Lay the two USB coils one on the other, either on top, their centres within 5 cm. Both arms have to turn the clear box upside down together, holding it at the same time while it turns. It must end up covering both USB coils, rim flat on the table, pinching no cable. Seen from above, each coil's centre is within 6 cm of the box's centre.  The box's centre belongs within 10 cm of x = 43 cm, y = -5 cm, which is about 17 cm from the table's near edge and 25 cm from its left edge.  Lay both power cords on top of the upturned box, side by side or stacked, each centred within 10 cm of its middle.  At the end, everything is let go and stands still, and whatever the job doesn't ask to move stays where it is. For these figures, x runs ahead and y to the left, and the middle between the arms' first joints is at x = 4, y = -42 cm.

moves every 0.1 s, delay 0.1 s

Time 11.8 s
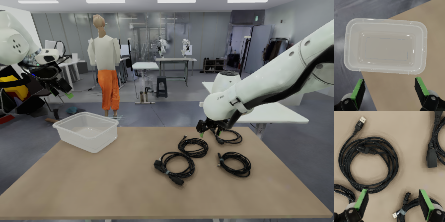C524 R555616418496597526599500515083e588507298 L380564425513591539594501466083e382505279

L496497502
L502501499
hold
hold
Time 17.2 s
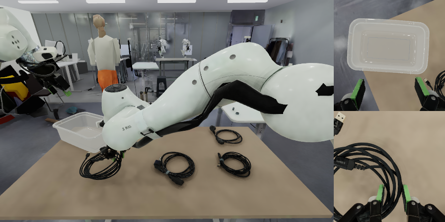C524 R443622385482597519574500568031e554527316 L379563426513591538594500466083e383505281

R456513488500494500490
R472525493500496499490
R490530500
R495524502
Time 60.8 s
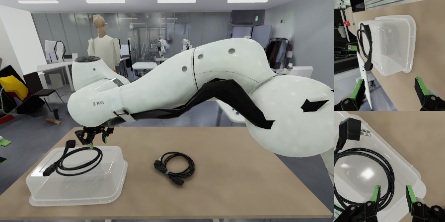C524 R432598382482596519572500570046e550528313 L353601368587550505450587497083e372509297

R567507510499502500536
R564512507500502501528
R563514505500502501520
R563513507500502501512
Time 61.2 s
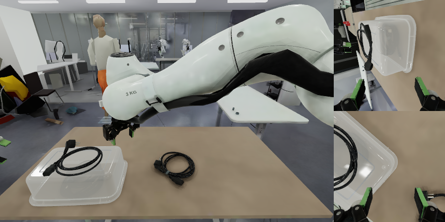C524 R458599385483597519574499567076e565515306 L353601368587550505450587497083e372509297

R564512509
R564513509500501501500
R563513508500502501500
R563513508
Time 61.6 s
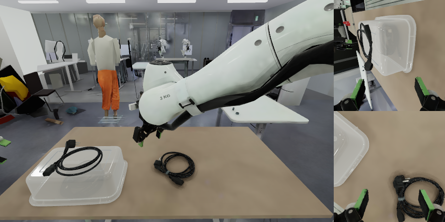C524 R485605389484597520576500565083e576508296 L353601368587550505450587497083e372509297

R563512509500502500500
R563512509
R561512508500501501500
R561511508500502501500
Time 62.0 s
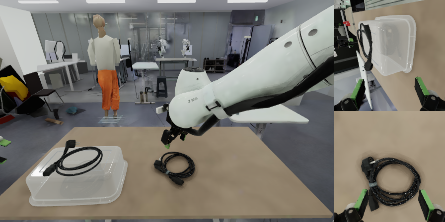C524 R512610393485597520577499563083e584505289 L353601368587550505450587497083e372509297

R550509507
R537507506
R515503503
R504500501
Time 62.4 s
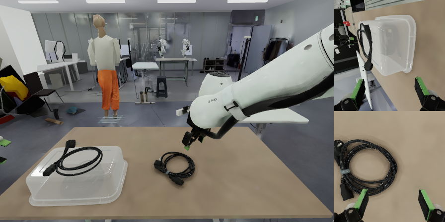C524 R531614396485597520578499562083e587504285 L353601368587550505450587497083e372509297

R496498500
R498498500
hold
hold
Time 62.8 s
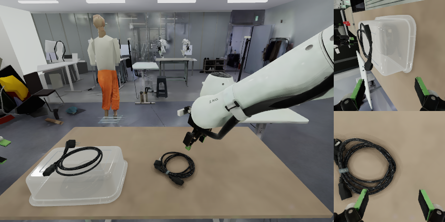C524 R531614396484597521578499562083e588504285 L353601368587550505450587497083e372509297

hold
hold
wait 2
R494516506500497500483
R489531512500494500483
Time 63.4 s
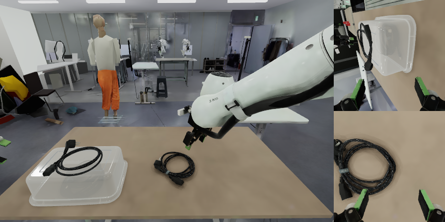C524 R531614396484597520578499563082e587505286 L353601368587550505450587497083e372509297

R486543516500495501485
R489541514500497501494
R492530509
R493524506
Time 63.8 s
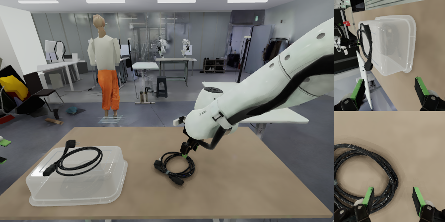C524 R527630401483597518574500568066e583508299 L353601368587550505450587497083e372509297

R496517505501500500460
R497513504501500500460
R498506502501500500460
R499501501500500500460
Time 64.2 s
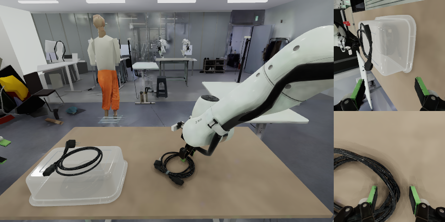C524 R525637402482597519573500568051e581510304 L353601368587550505450587497083e372509297

R500499500500500500460
R500499500500500500462
R501500500500500500471
R500500500500500500475
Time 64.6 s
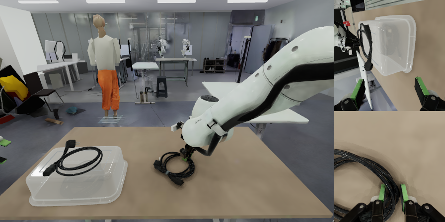C524 R525637403482597519573500568024e581510304 L353601368587550505450587497083e372509297

R500489500500500500476
R500478500500500500476
R500465500
R500462499
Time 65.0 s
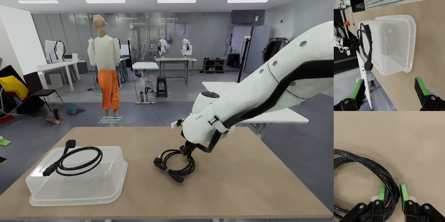C524 R525631403482597519573500568024e582509301 L353601368587550505450587497083e372509297

R500470500
R500477500
R499490500
R499497500
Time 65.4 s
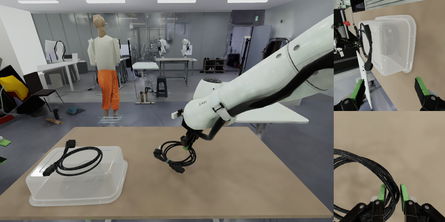C524 R525620403482597519573500568024e584507295 L353601368587550505450587497083e372509297

hold
hold
hold
hold
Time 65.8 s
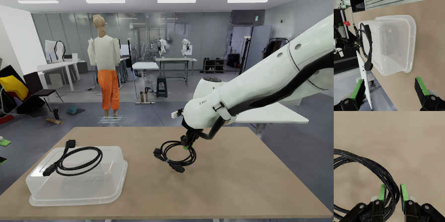C524 R525619402482597519573500568024e584506295 L353601368587550505450587497083e372509297

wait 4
R488489498
R475478496
R461466491
R459463490500499499490
R457464491
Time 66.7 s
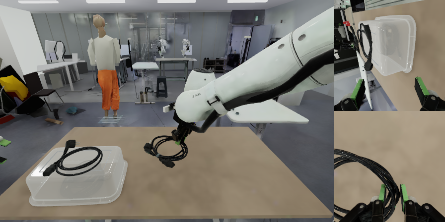C524 R513610400482596519573500568024e583506293 L353601368587550505450587497083e372509297

R456466491
R452470491499499499490
R450473491
R448478492500499499490
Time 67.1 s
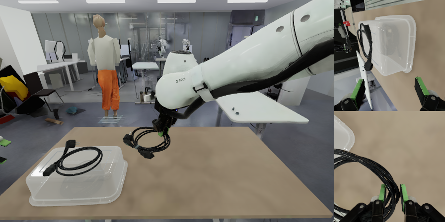C524 R493596396481596519572500570024e579507294 L353601368587550505450587497083e372509297

R447481491500499499490
R445486490500499499490
R445489491500499499490
R444494492500499499490
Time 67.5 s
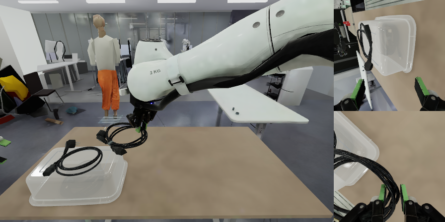C524 R470589391481596518570500571024e571511301 L353601368587550505450587497083e372509297

R443497491
R443498491500499499490
R443498491
R445500491500499499490
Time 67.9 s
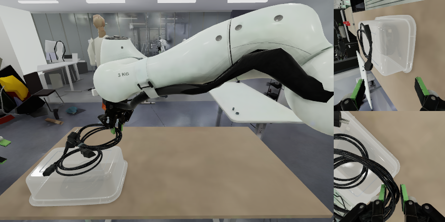C524 R446588387481597517569501572024e559520310 L353601368587550505450587497083e372509297

R446501492501498499490
R464514496
R482526499
R498528502
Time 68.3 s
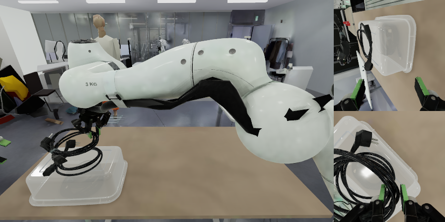C524 R427592383481597517568500574024e545533314 L353601368587550505450587497083e372509297

R499520502
R501511500
R501509500
R501506500500500500527
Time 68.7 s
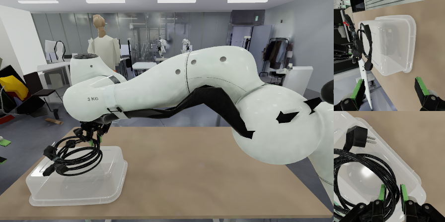C524 R427600384481597517568500574024e545534315 L353601368587550505450587497083e372509297

R501503500500500500527
R501500500500500500527
R501501500501500500520
R501501499501500499512
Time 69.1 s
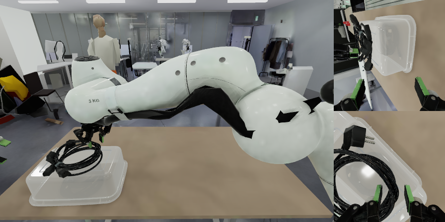C524 R427601384481597517568501573043e545534315 L353601368587550505450587497083e372509297

hold
hold
hold
hold
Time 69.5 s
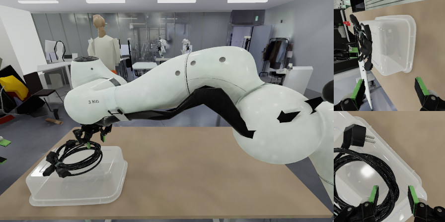C524 R427601384481597518568500573051e545533315 L353601368587550505450587497083e372509297

hold
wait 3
R500487500
R500473500
R507458495499500500532
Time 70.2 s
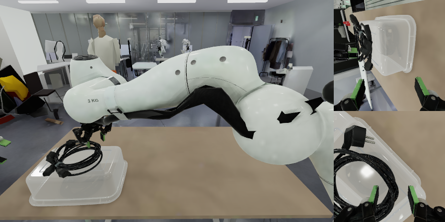C524 R427598384481597518568499573051e545533315 L353601368587550505450587497083e372509297

R513454490499500500532
R522458485499499500530
R527465482499499500522
R525477484499500500513
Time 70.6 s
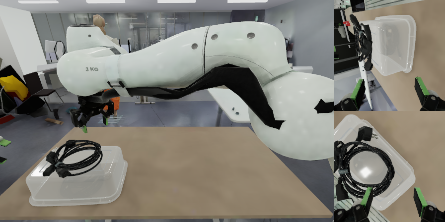C524 R433579380482597518568499573074e550526311 L353601368587550505450587497083e372509297

R519483488500500501505
R507494493
R502501498
R498503500
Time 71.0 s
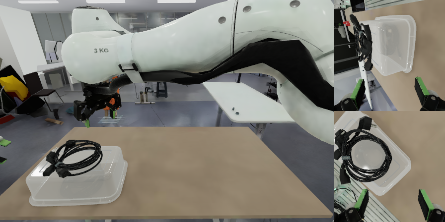C524 R440573376481597518568499573083e557519306 L353601368587550505450587497083e372509297

R499502501
hold
hold
hold
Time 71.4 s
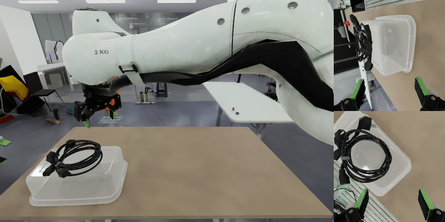C524 R440573376481597518568500573083e557519306 L353601368587550505450587497083e372509297

hold
hold
hold
hold
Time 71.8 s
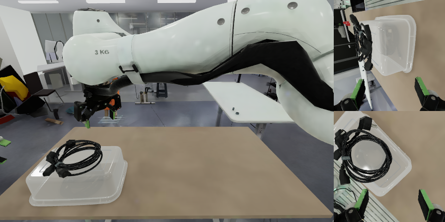C524 R440574376481597518568500573083e557519306 L353601368587550505450587497083e372509297

hold
hold
hold
hold
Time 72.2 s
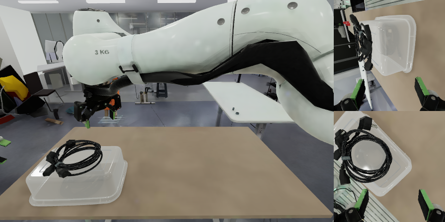C524 R440574376481597518568500573083e557519306 L353601368587550505450587497083e372509297

hold
hold
hold
hold
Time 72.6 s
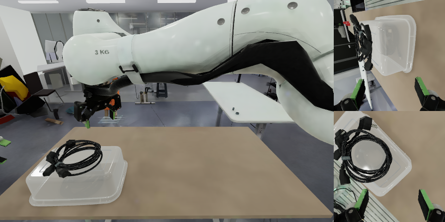C524 R440574376481597518568500573083e557519306 L353601368587550505450587497083e372509297

done
